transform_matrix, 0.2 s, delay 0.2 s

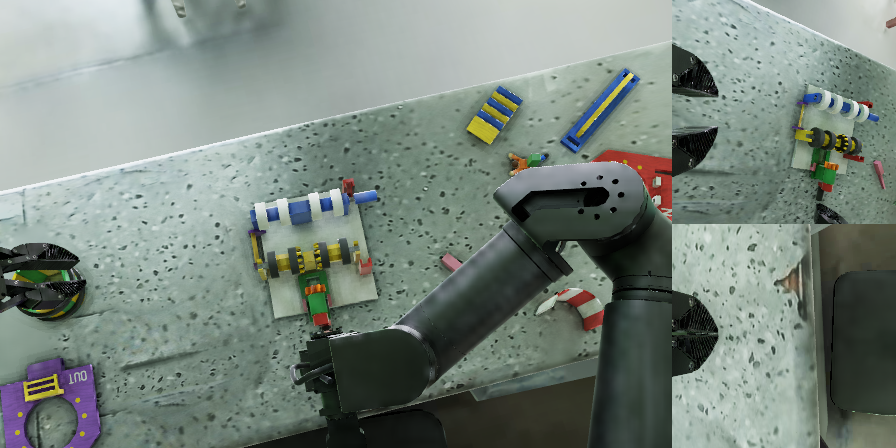R 254 -22 40, 17 0 -98, -2 100 0, 0. L 401 301 212, 14 -56 -82, -97 -25 0, 26. Camera 148 -13 1018, 31 -5 -95, -17 -99 0
right matrix: -0.985 -0.021 0.174 0.254 -0.021 1.000 0.004 -0.022 -0.174 0.000 -0.985 0.040; gripper: 0.000
left matrix: 0.206 -0.968 0.142 0.401 -0.793 -0.250 -0.556 0.301 0.574 0.002 -0.819 0.212; gripper: 0.026

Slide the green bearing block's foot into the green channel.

right matrix: -0.985 -0.025 0.171 0.253 -0.025 1.000 0.002 -0.023 -0.171 -0.003 -0.985 0.025
left matrix: 0.206 -0.968 0.141 0.401 -0.793 -0.250 -0.556 0.301 0.574 0.003 -0.819 0.211; gripper: 0.027
